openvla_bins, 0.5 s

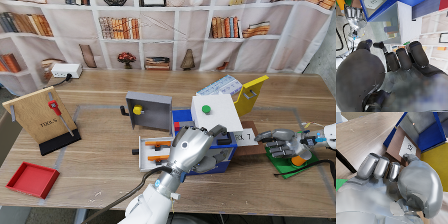R 319 103 785, -99 9 5, -10 -62 -78, 6, tips -48 -149 233, -47 -163 232, -21 -135 138, -1 -137 134, 13 -143 127. L 153 83 593, 70 -4 71, -7 -100 2, 33, tips -65 144 218, -65 187 218, -33 154 123, -15 157 118, 1 164 112. Camera 789, 0 -63 -78

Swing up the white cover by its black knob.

160 106 120 150 130 91 0 128 128 128 128 128 128 128 128 128 128 128 128 128 128 128 128 128 128 128 128 128 94 128 128 128 128 128 128 128 128 128 128 128 128 128 128 128
